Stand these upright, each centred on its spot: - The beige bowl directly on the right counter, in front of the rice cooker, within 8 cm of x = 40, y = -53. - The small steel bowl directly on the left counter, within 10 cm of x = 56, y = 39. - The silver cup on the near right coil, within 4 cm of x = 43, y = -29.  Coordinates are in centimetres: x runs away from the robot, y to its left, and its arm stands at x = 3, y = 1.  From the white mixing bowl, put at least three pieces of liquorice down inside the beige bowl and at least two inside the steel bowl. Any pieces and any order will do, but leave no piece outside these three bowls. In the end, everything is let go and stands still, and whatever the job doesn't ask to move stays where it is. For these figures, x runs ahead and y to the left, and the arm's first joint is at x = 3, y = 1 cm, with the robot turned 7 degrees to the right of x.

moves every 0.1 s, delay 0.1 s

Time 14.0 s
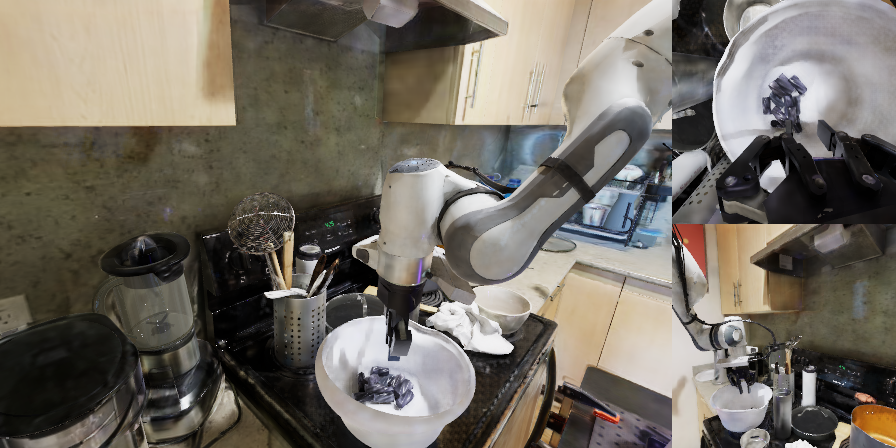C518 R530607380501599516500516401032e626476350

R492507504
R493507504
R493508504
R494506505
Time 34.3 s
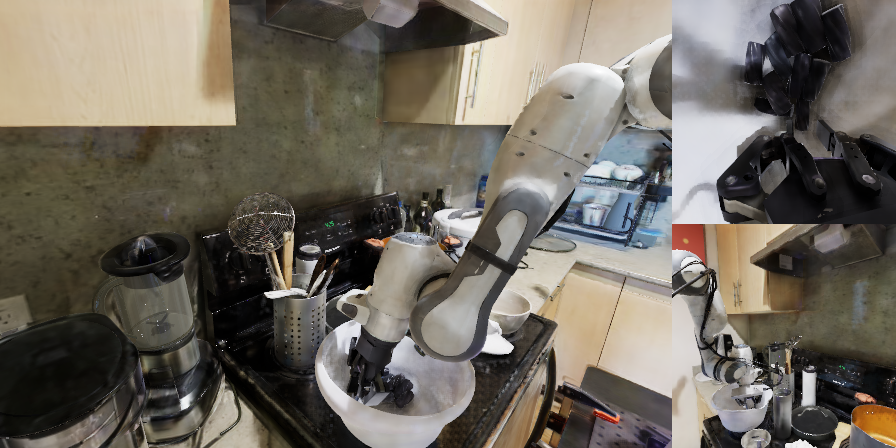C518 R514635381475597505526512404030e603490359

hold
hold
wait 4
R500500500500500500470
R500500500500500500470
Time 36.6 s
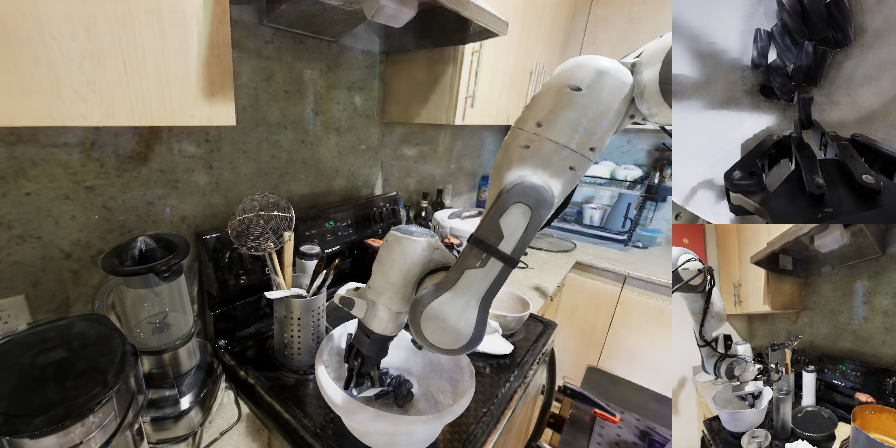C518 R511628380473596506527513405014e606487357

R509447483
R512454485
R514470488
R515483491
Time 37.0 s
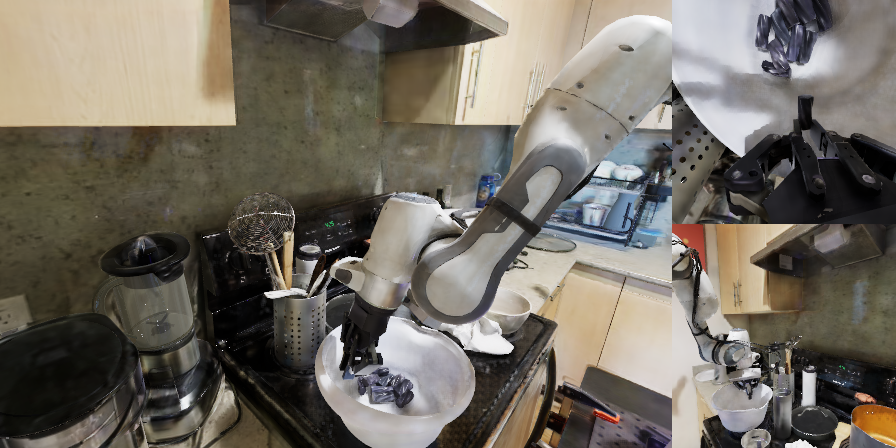C518 R509615377473596506527513405009e613482353

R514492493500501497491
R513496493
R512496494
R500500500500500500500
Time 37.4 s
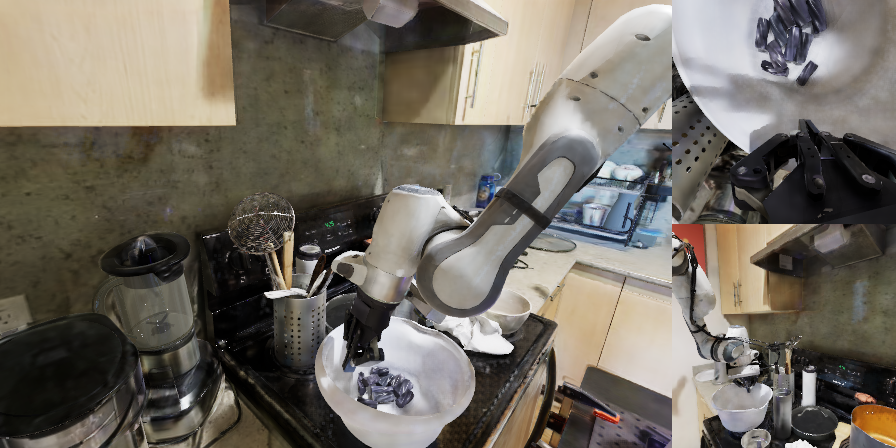C518 R510614377474596506527514405000e615481353

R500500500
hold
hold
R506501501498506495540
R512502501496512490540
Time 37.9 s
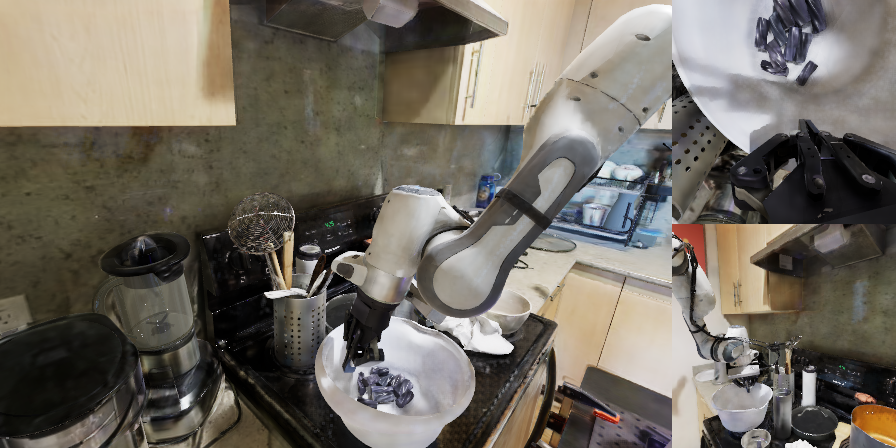C518 R510614377474596506527513405003e615481352

R517503501495516487540
R517501501495515487540
R515501500495513489536
R513501499496511491529
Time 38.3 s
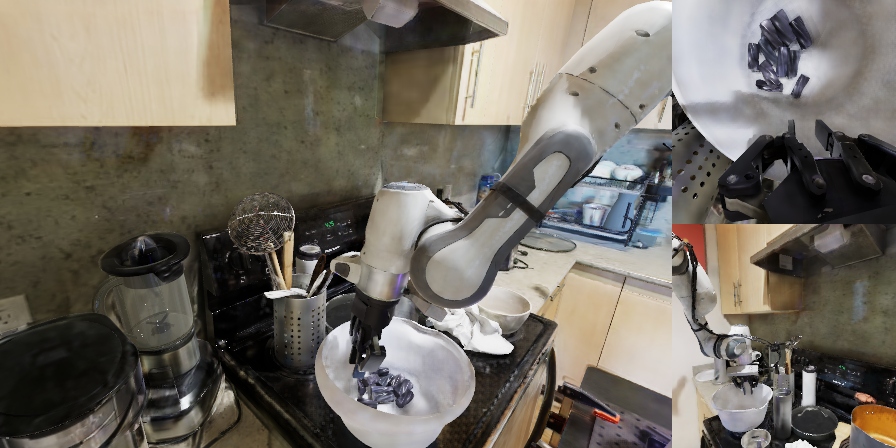C518 R515615378485599504514506401034e615481352

R512501498496511491521
R512501497496511490513
R512501497496511489505
R510501497496511490500
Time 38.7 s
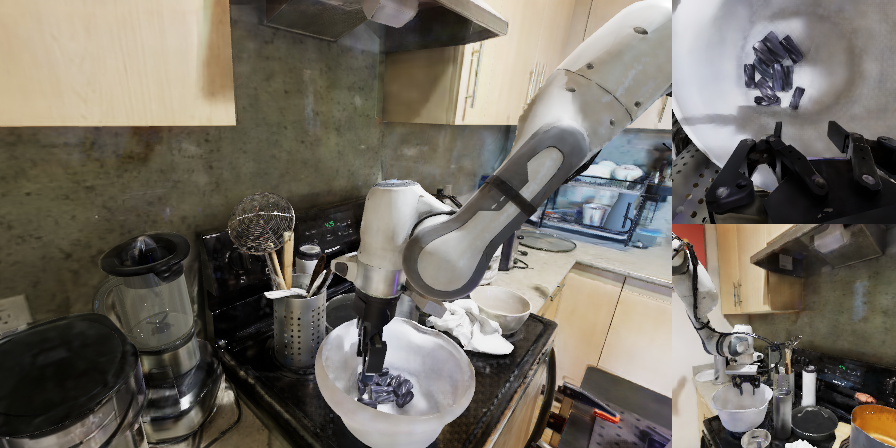C518 R518615378494600502504502400056e614481353

R507500497496524493500
R504500497497538496500
R503500495497553497500
R503499493497563498500
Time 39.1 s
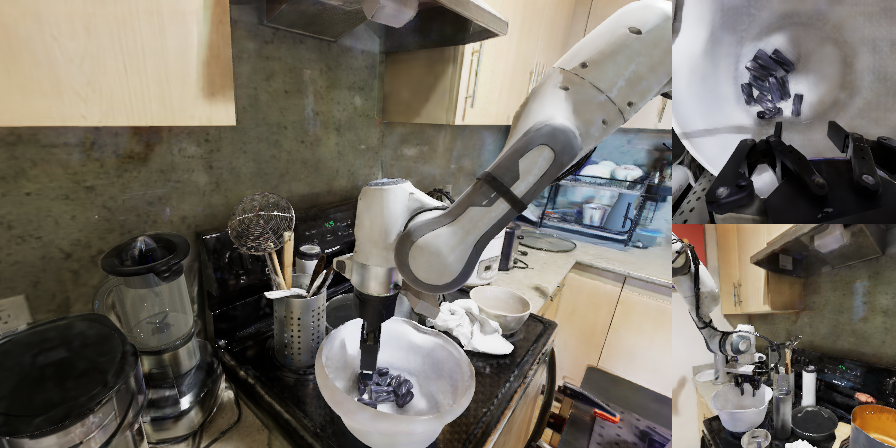C518 R520615380499600502473501404056e613482353

R502499492497569499500
R501499492497572500500
R501499492497573501500
R502500492497573501500
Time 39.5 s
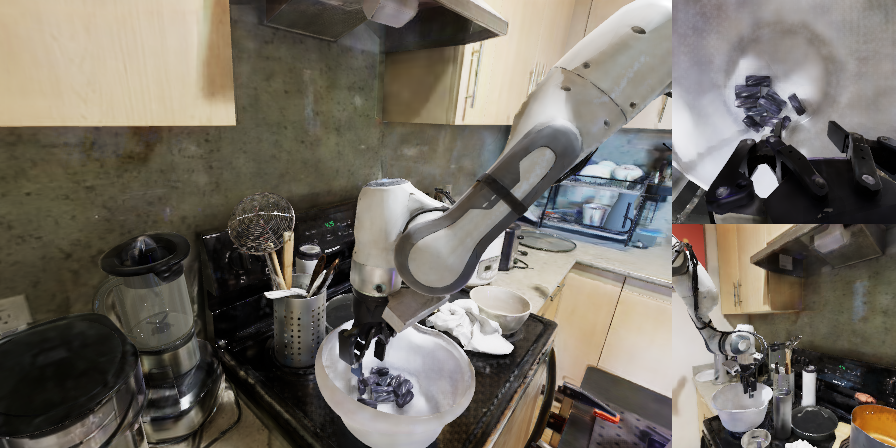C518 R519615380500600502412501453056e613482351

R503500492497566501500
R504500492497559501500
R504500492497547501500
R505500492498538501500
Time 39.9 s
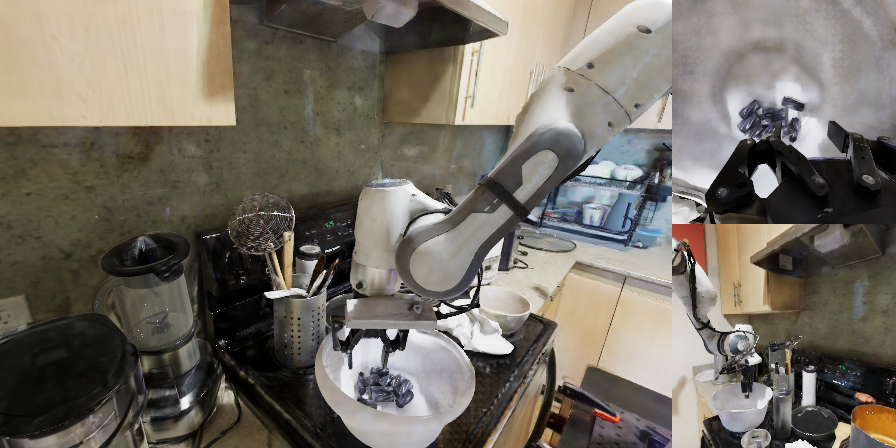C518 R519615380500600502400500507056e613482349

R505501492498525500500
R505501492498515500500
R505500493498508500500
R505500494498504500500
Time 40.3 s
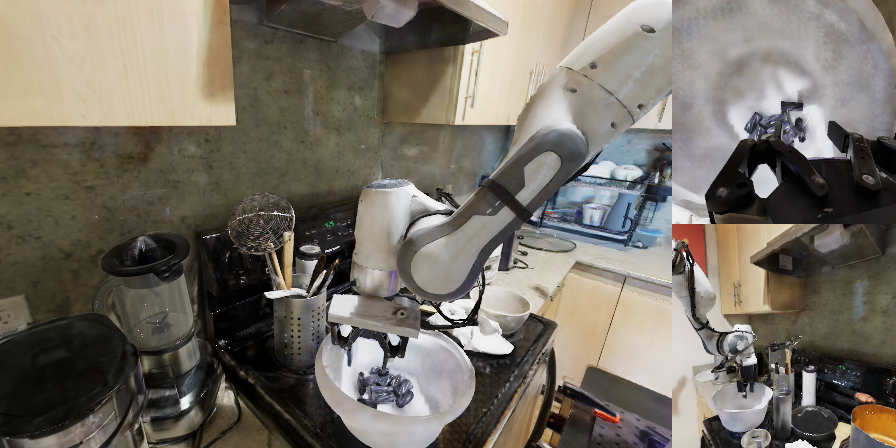C518 R519615379500600502402500522056e612482348

R505500494498503500500
R505500494498502500500
R505500493498502500500
R505501493498502500500
R505501493498502500500
R505500493498502500500
R505500493498502500500
R505500493498502500500
R505500493498502500500
R505509493498503500500
R504517494498503500500
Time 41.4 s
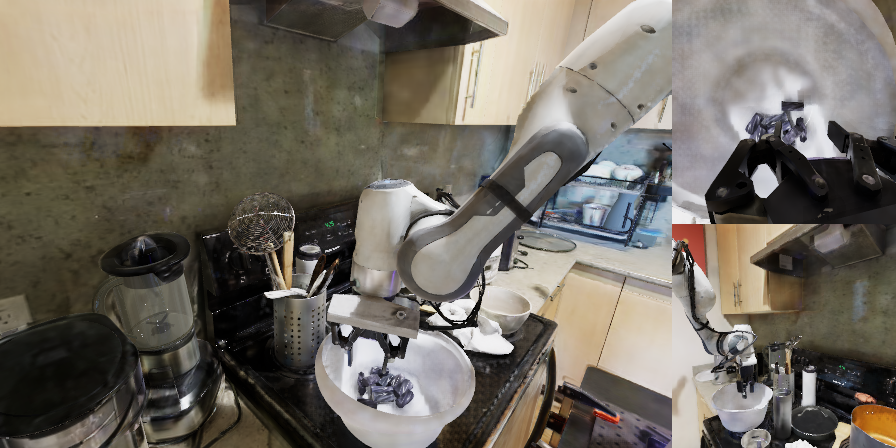C518 R520616379500600502403500523056e612482348

R503529496498503500500
R501536498498502500500
R500531498
R499529498499501500500
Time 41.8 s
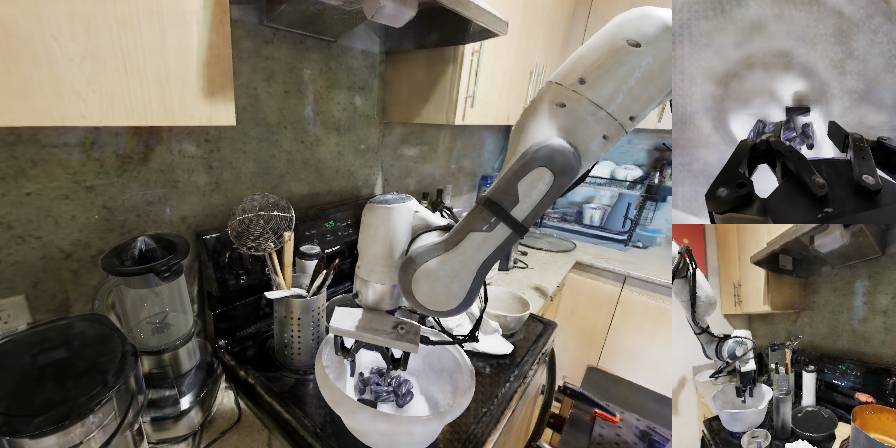C518 R521624379500600501403500526056e609484348

R498525498
R497522497
R497515496
R497513496
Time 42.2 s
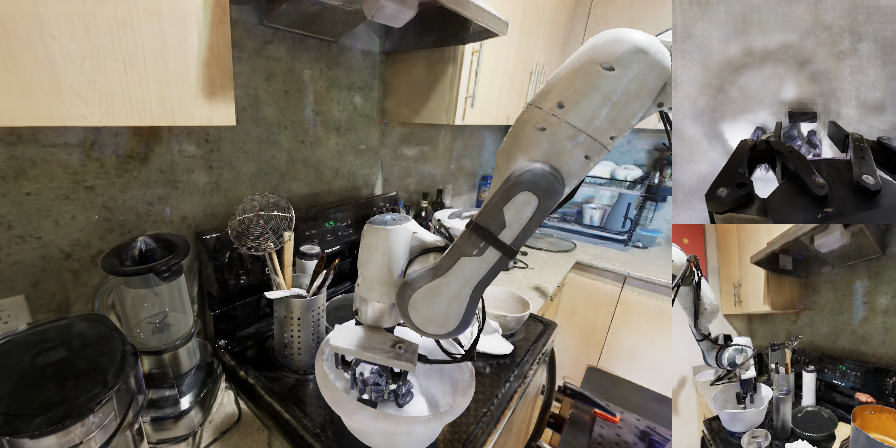C518 R521630379501600502404500527056e604487349

R496511496
R496511497
R496510497
R496511497
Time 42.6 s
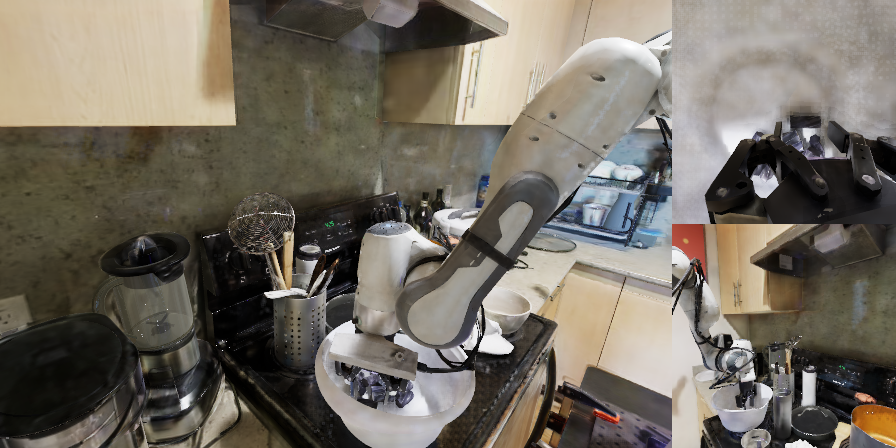C518 R521633379501600502404500527056e602488349

R496511498
R496509498
R495508498
R495505498
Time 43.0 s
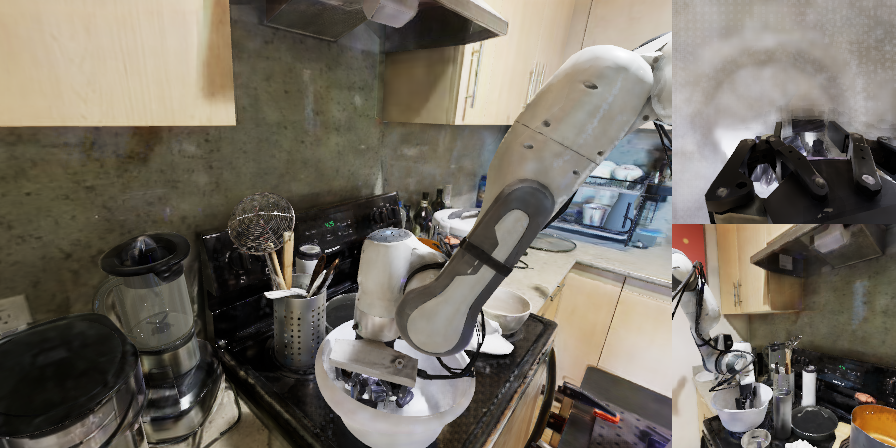C518 R522636378501600502404500527056e601489349

R495503498
R495502498
R496501498
R496501498
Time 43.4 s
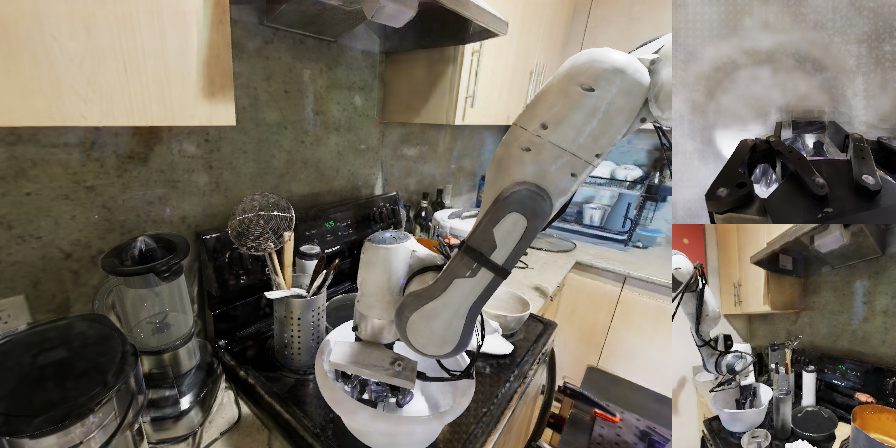C518 R521636378500600502404500527056e600490349

R497501499
R497502500
R497502499
R498501500
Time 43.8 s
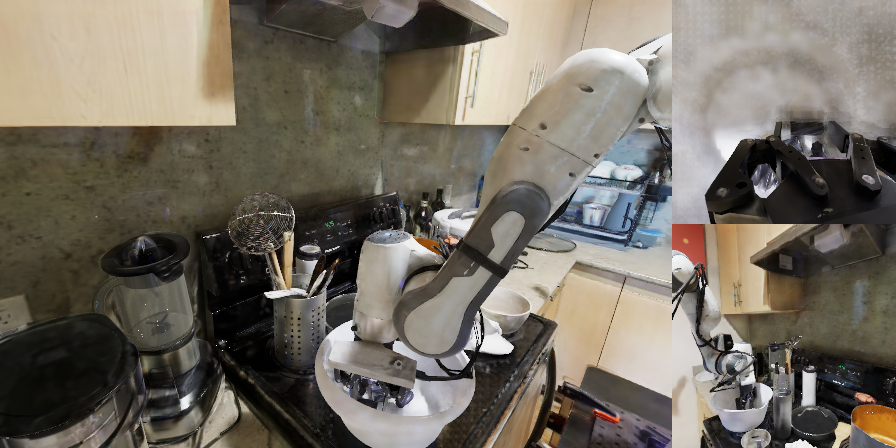C518 R521636378500600501404500527056e600490349

hold
hold
hold
hold
hold
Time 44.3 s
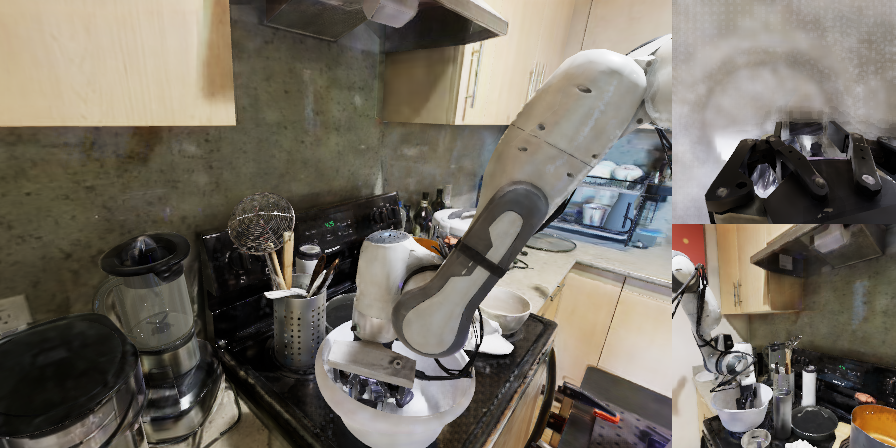C518 R521636378500600501404500526056e600490349

hold
R500501499499501500460
R500501499499501500460
R500500499500501500460
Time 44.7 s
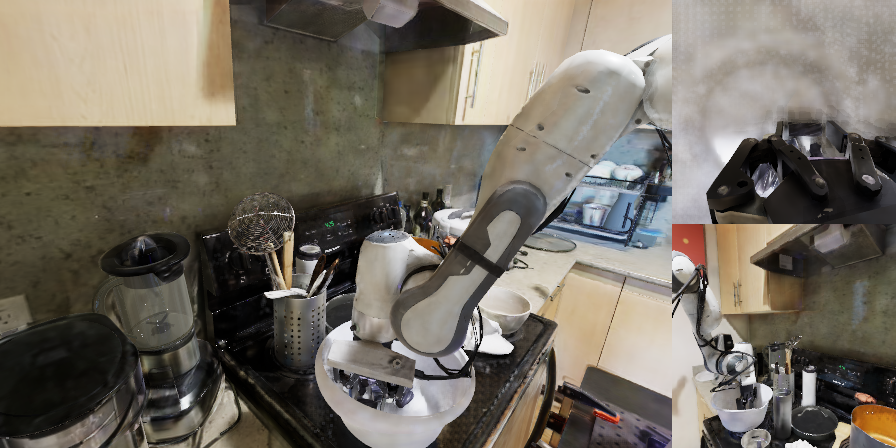C518 R520636378500600500404500527044e600490350

R500500500500500500460
R501500500500500499462
R501500500500500499462
R501500500500500499462
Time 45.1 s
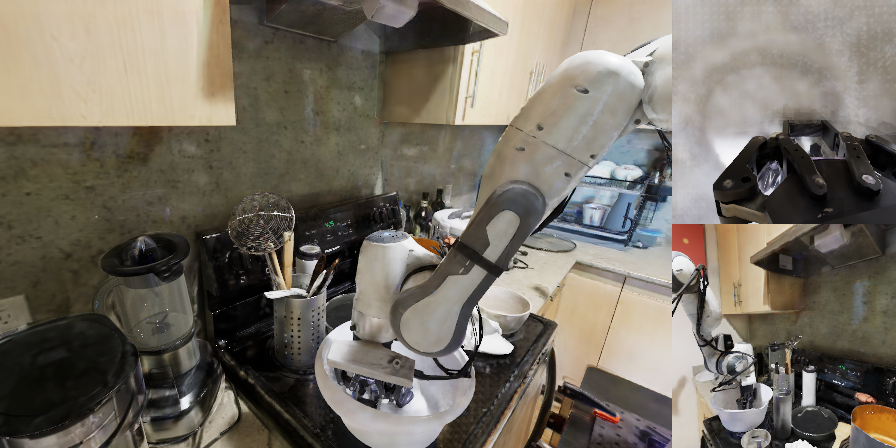C518 R520636378500600500404500527038e600490350

hold
hold
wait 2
R503492500
R505484500
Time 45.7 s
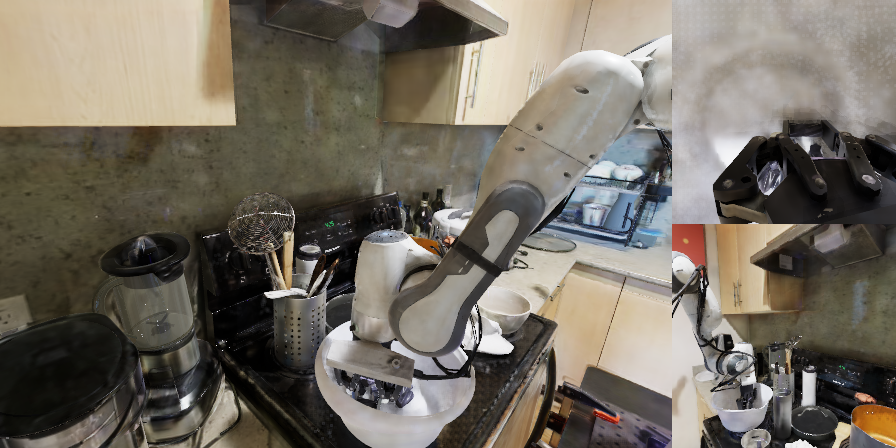C518 R520637378500600499404500527038e600490350

R508470500
R512457499
R515447499
R519443499
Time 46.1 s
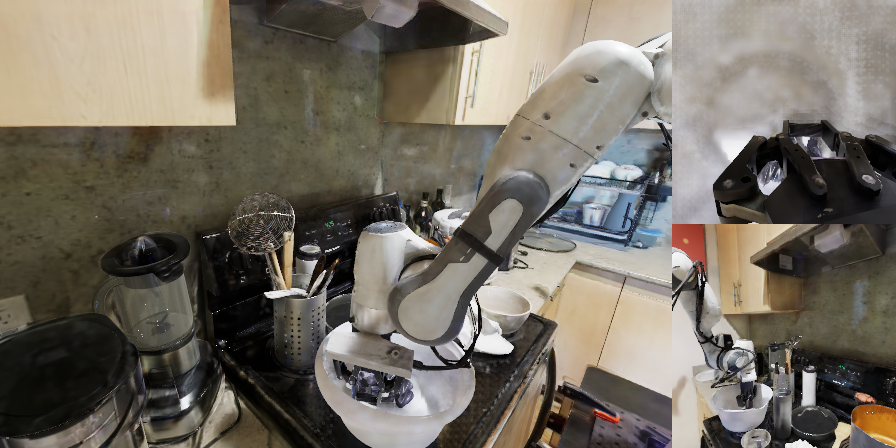C518 R520629378501600498404501527038e604487350

R522447498
R523454497
R520469497
R517482497
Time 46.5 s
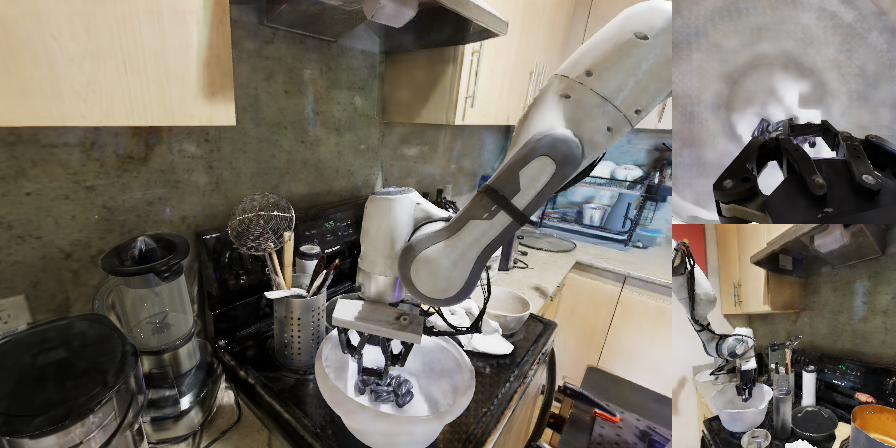C518 R523616378500600498403501526038e613481349

R514491498
R511496498
R510497499
R509496499
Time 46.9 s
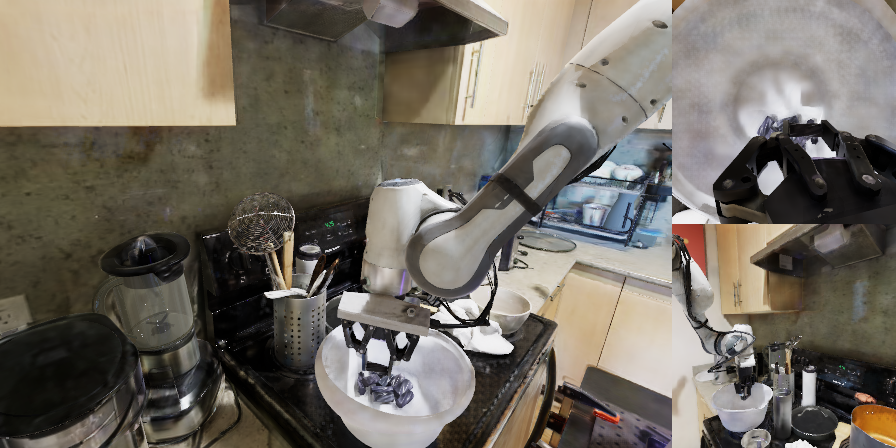C518 R524615377500600498403501526038e616480348

R508495500
R508495500
R508495500
R508495500
R508495500
R508495500
R507495500
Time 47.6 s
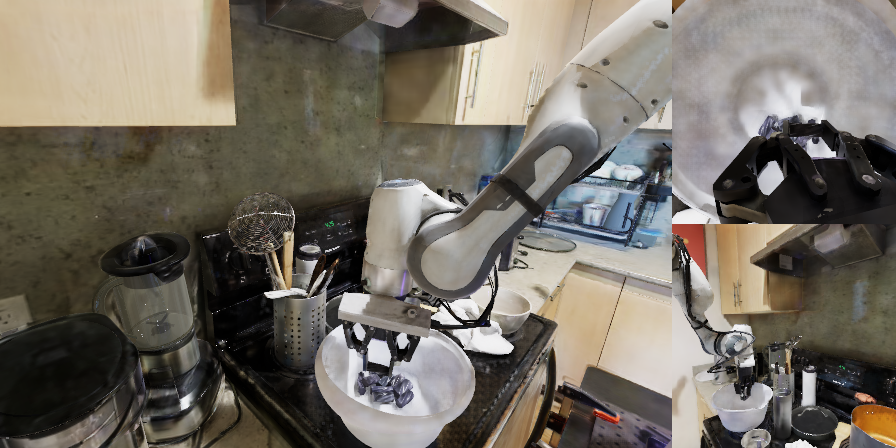C518 R525615378501600499404501526038e616480348

R505496499
R503497500
hold
hold
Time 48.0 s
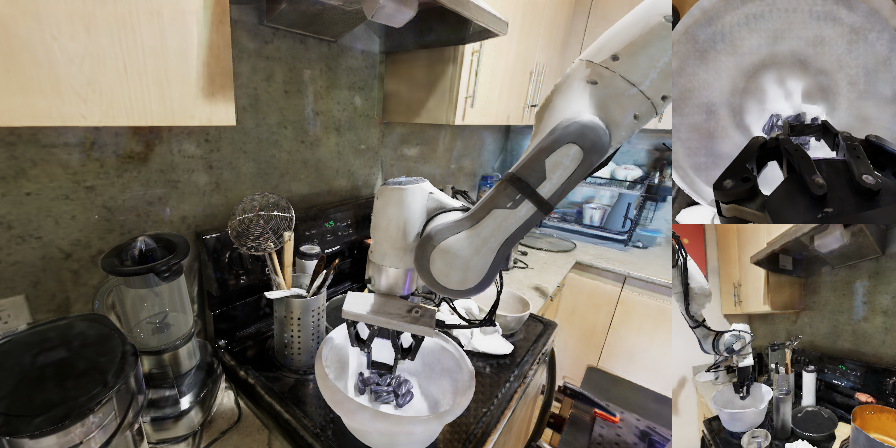C518 R526614377501600499404501527038e618479348

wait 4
R506494504500501501490
R512488509500502502490
R523479515500504503490
R530471519499506503490
R540464524498509504490
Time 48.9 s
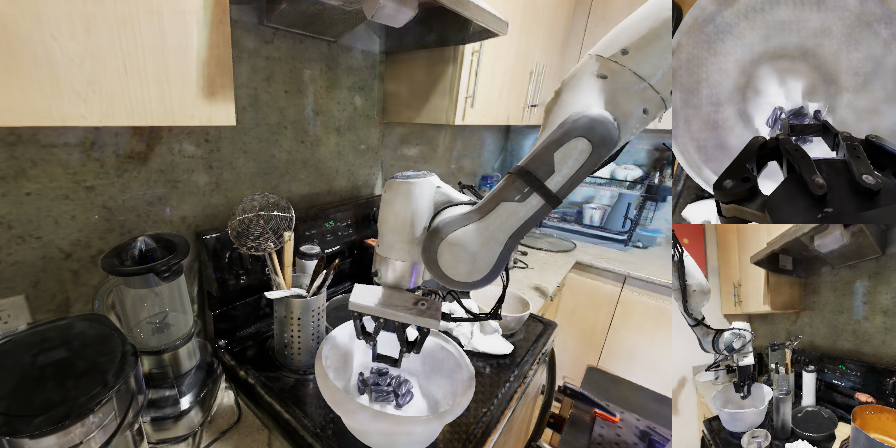C518 R531609382499600500405499531038e626476348

R547459527497511504490
R550463526497511504490
R548467523497511504490
R543474518498510504490
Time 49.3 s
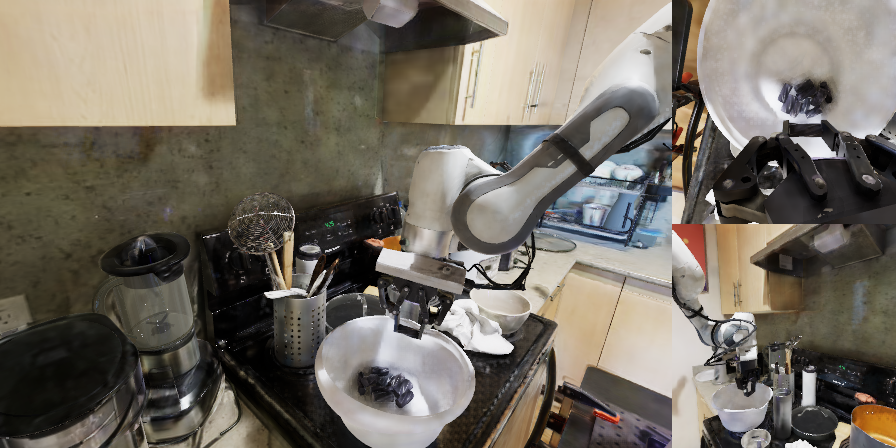C518 R543600390494600498409496541038e639473349

R542483518498510504490
R542490520498510504490
R535495517498508503490
R534503519498509503490
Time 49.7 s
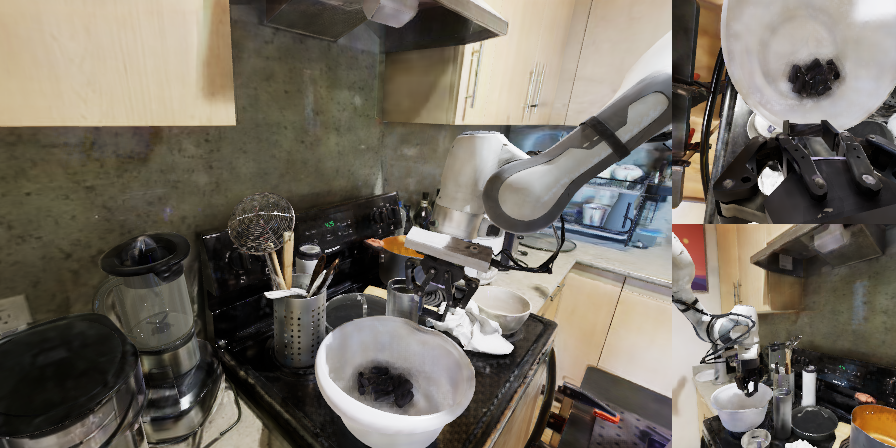C518 R555596396491600497414494550038e651472348

R532511520499509504490
R529514520499509504490
R528522519499509504490
R526528518499508505490
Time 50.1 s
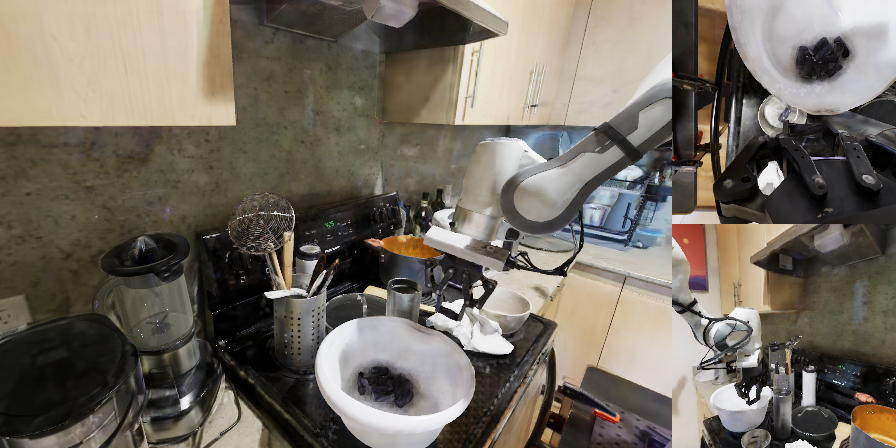C518 R564600400488599496419492559038e656472348

R521527516499507505490
R515534513499507504490
R509540512499508504490
R504538511499507503490
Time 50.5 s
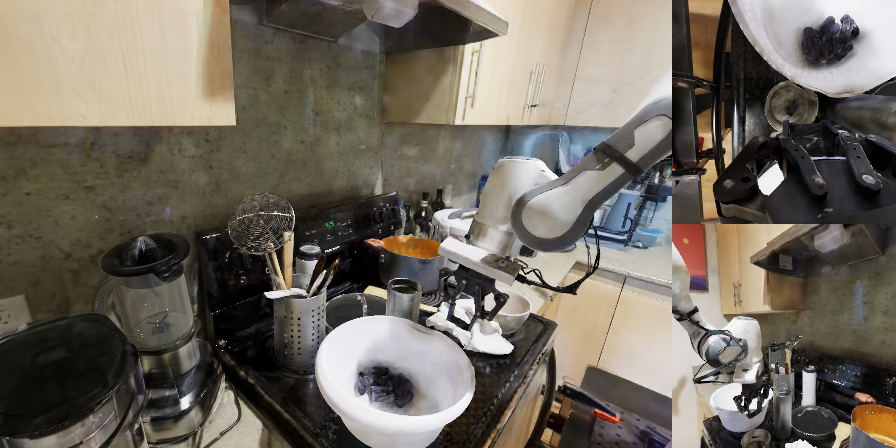C518 R571610402482598496426489566038e654472350

R500536510500505501490
R497532509501504500490
R494531509501503500490
R494531509501503501490
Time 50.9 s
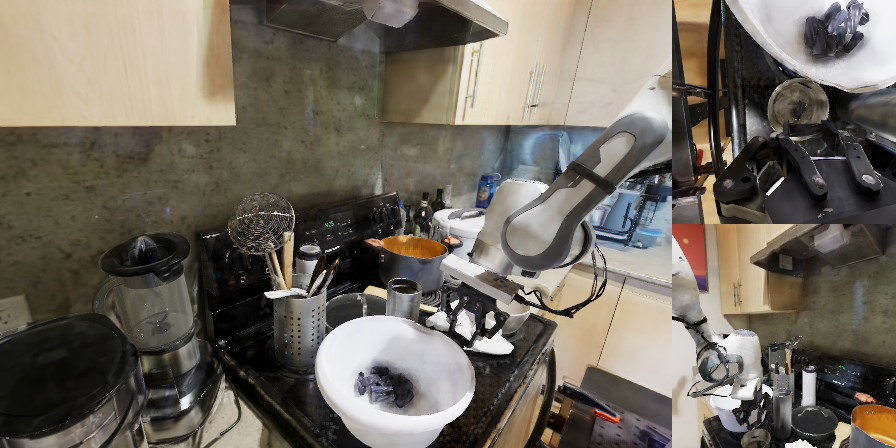C518 R571618402480598495429489570038e646473352

R494529511
R493526513503502499490
R492524514503501499490
R491523513503501499490
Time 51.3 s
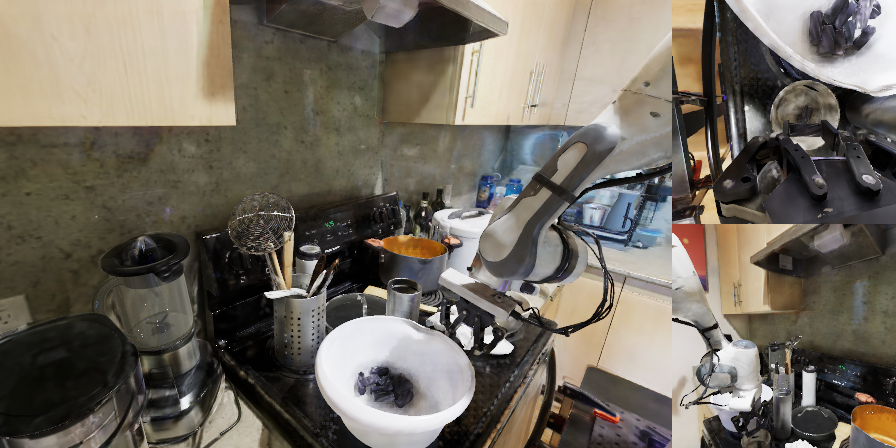C518 R571625401479598495431489572038e635474353

R492518512
R493517511
R494516511
R495516511
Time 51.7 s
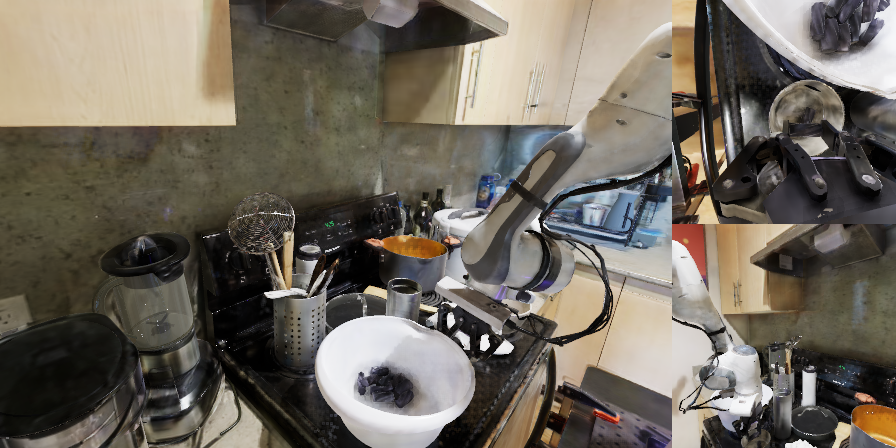C518 R570629401479598495431489572038e627476353

R495516511
R496516512
R496516512
R496514512
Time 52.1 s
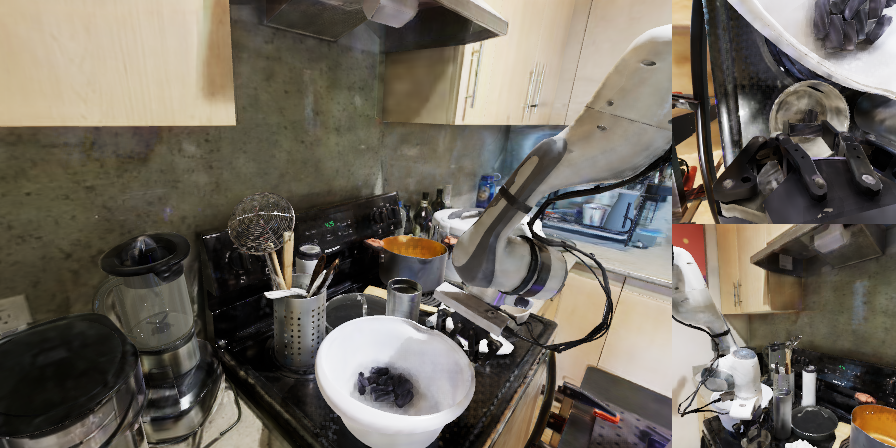C518 R569632401479598495431489572038e624477353

R496512511
R496509511502500500514
R496507510502500500511
R496506510502500500511
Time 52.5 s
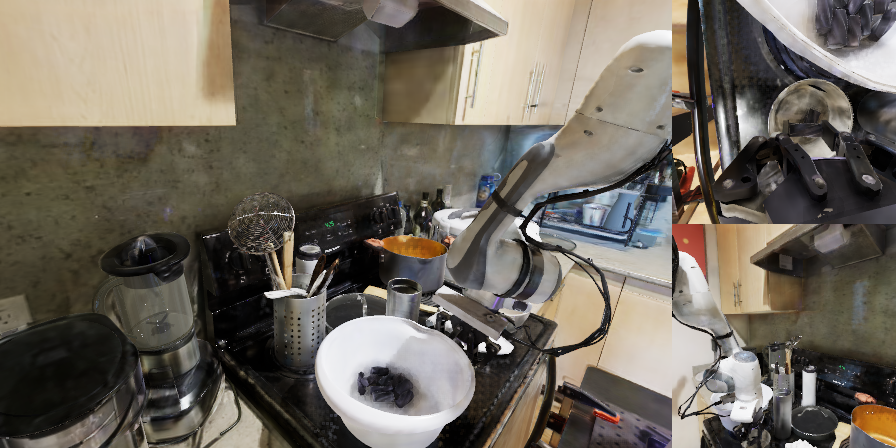C518 R569633401480598496431489572044e621478353

R496505509501500500505
R497505509
R497505509
R497506509
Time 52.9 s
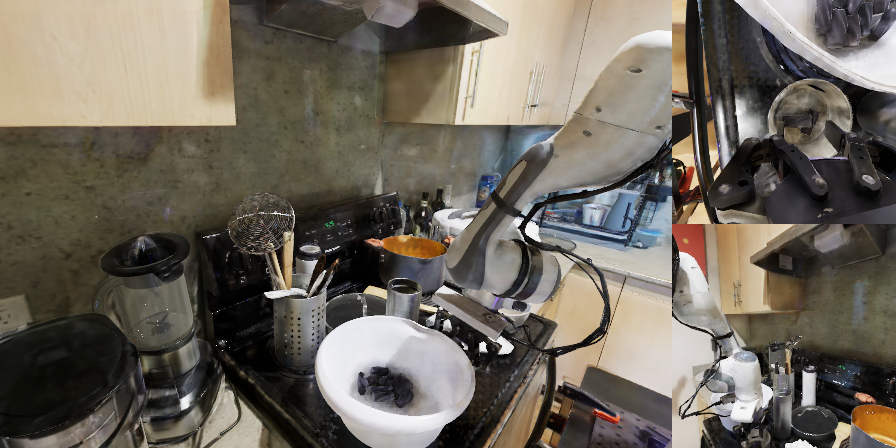C518 R569633402480598496431489572050e621478353

R497506509
R497505509
R497505508
R496505508
R497505508
R497505508
R497505508
R497505508
R497505508
R497505507
R497505505
R498503503
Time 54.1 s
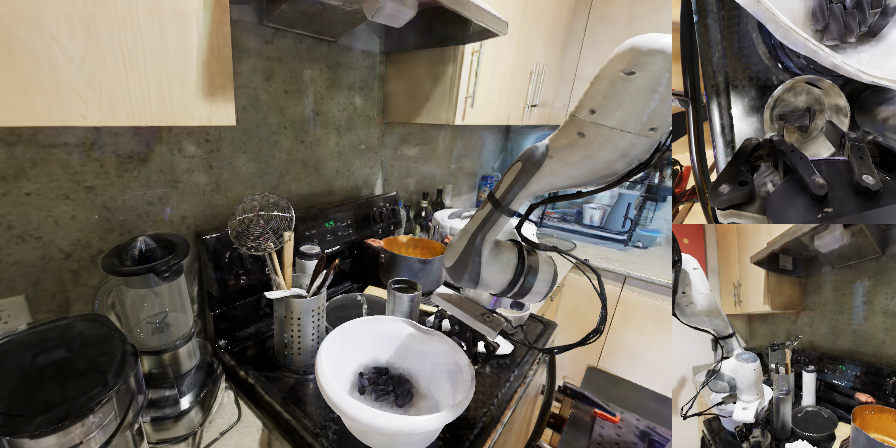C518 R569634403480598496431489572050e619479354

R498502501
hold
hold
hold
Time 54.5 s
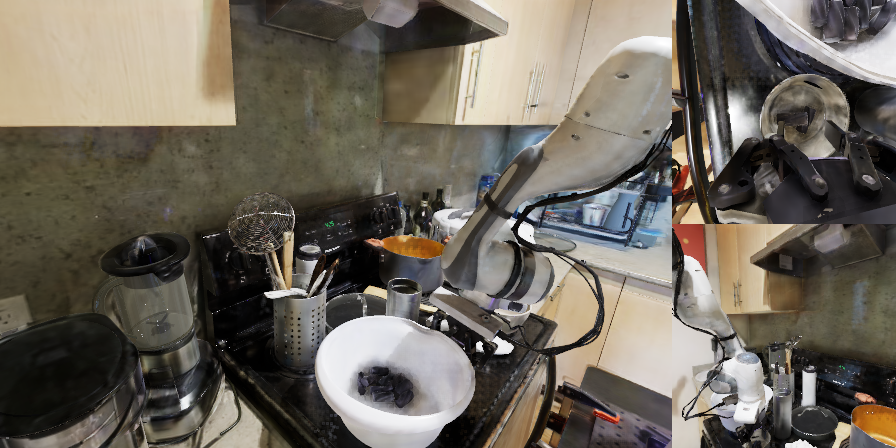C518 R569635404480598496431489572050e618479354

hold
R501492500
R504485501
R505482502501494501500
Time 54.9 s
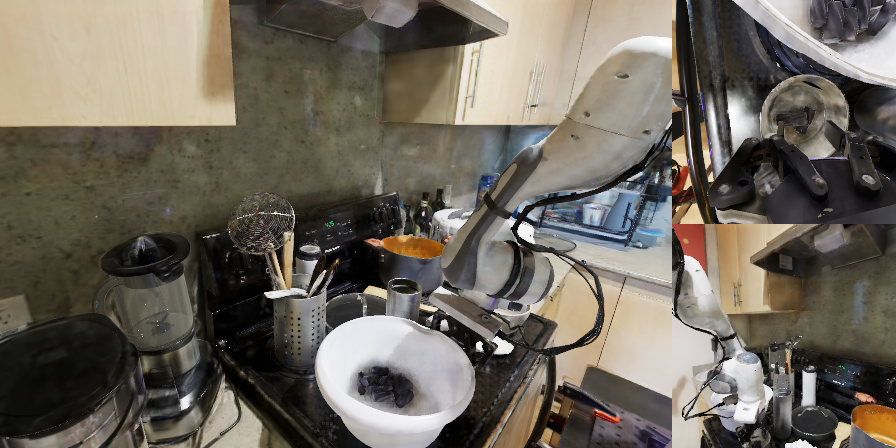C518 R568634405480598497430488571050e620479354

R507479502501488502500
R509481499501482502500
R510484497501477502500
R510486496501475502500
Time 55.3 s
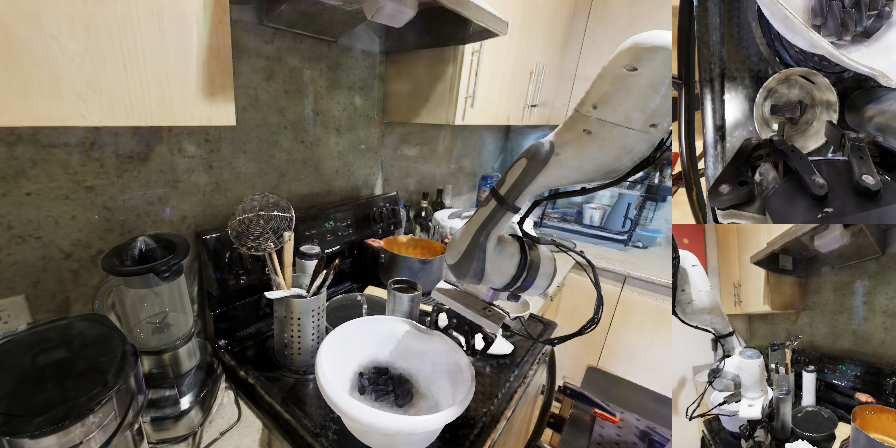C518 R569631407480598497420486558050e623478355

R510488496501474502500
R510489496501473502500
R510490496500473502500
R509491497500473502479
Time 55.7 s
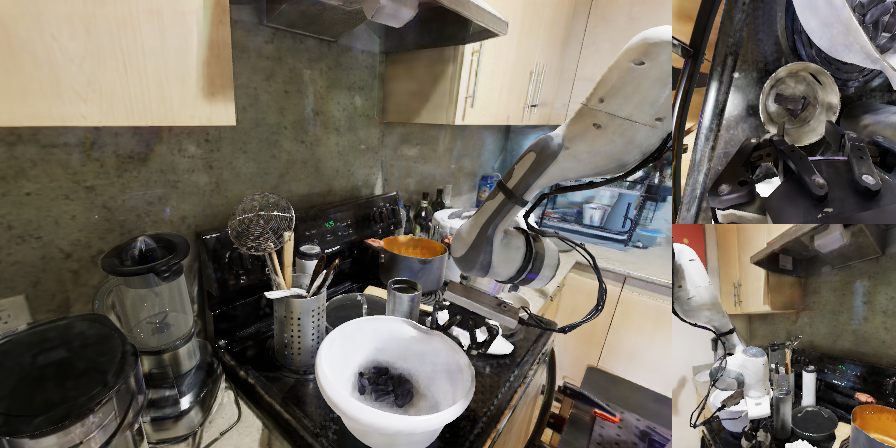C518 R571629408480598494408484535048e626477355

R509491497501473502479
R507491498501472502482
R506491499501472502490
R506491499501473502500
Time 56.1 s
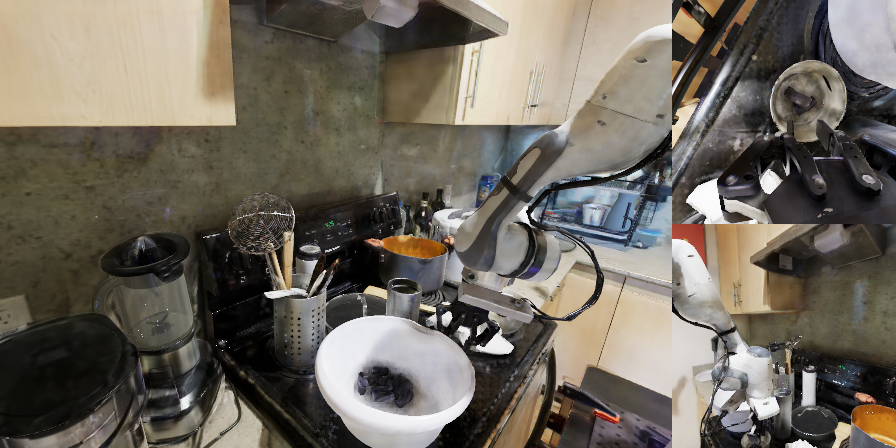C518 R572629408481598491402482512028e628476356

R506491500501473502500
R506491500501473502500
R506491501501473502500
R506491501502473502500
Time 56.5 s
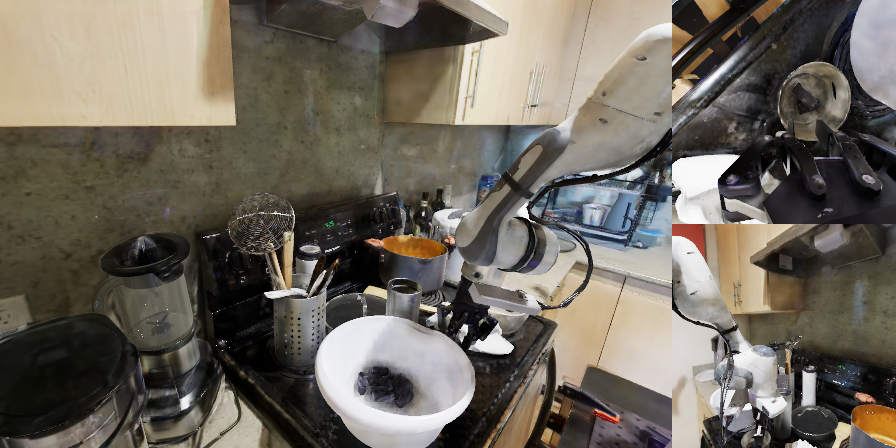C518 R573628410482598489404480482028e629476357

R507491501502473501500
R507491501502473501500
R507491501501473501500
R507491501501473501500
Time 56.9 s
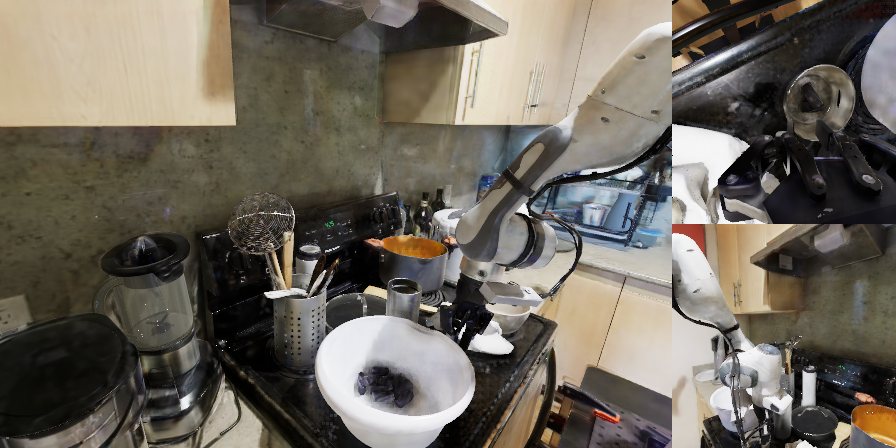C518 R574627411484598487412480457028e630476358

R507491502501473501500
R506490503502472501500
R506490503502472501500
R506489504502473501500
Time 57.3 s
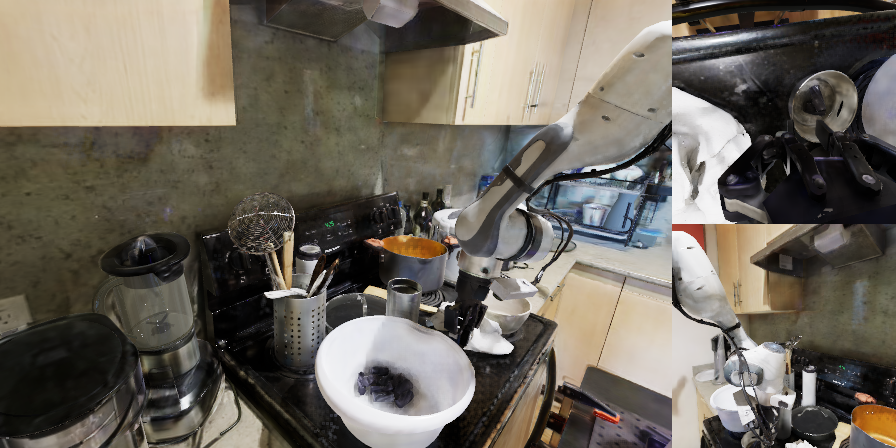C518 R575626412486598486427480434028e630476358

R507488505502473501500
R506490503501481500500
R506491501500488500500
R505493499500494500500
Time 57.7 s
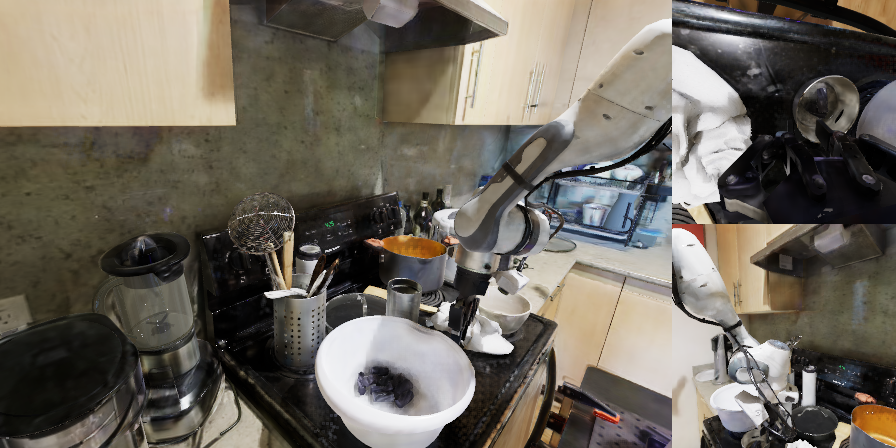C518 R575624414488598485440481422028e630476359

R506494498500496499500
R506494498
R506494498
R505494497
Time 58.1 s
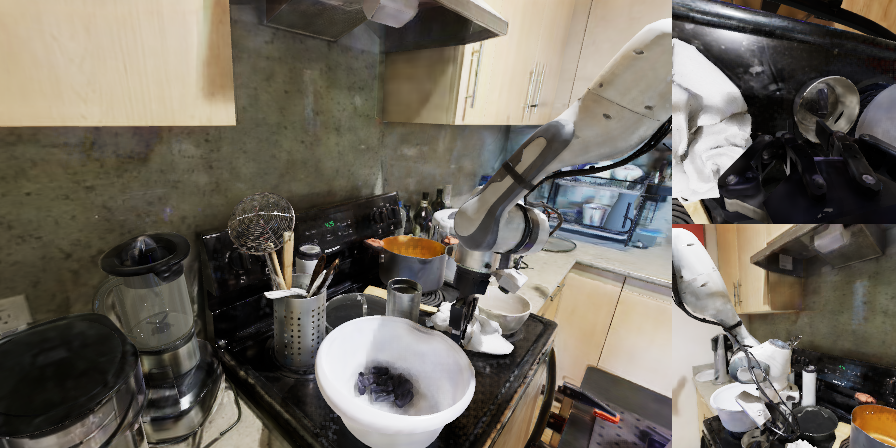C518 R575624414488598485441481421028e631476359

R505494497
R504494497
R504495497
R504495497
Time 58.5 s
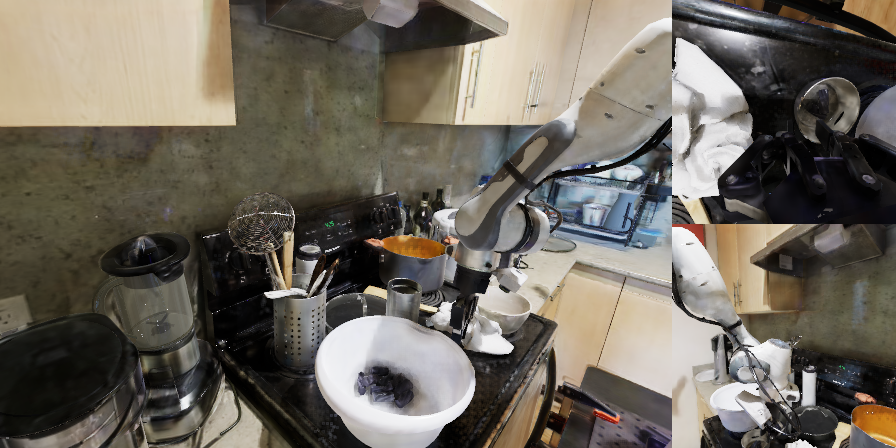C518 R576624414489598485442481420028e631476359

R503496497
R502497496
R502498496
R502498496
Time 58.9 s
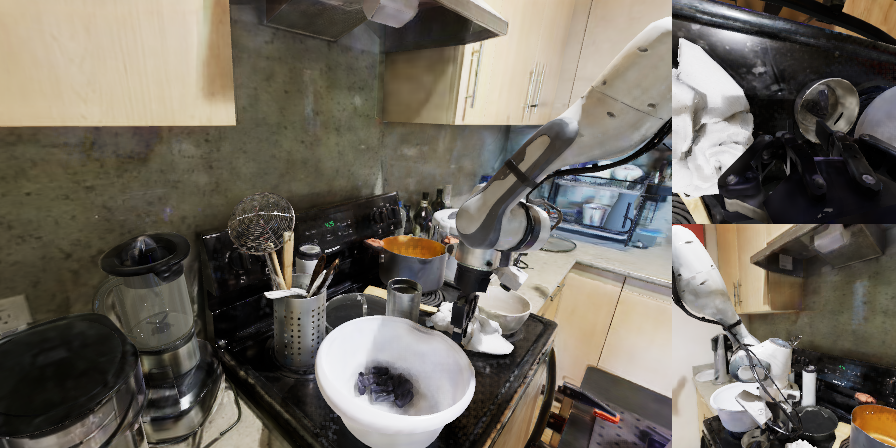C518 R576623414489598485443481420028e632476359

R502498496
R502498496
R502498496
R502498496
R502498496
R502498497
R501499497
